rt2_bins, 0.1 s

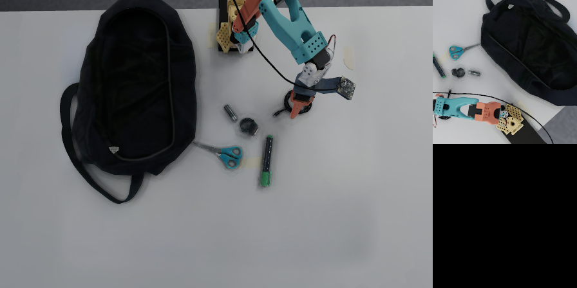R 182 159 25, 10 10 -99, -94 33 -7, 47. Camera 380 -24 532, -17 -5 -98, -2 100 -4

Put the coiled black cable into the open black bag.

0 128 128 126 128 128 128 151
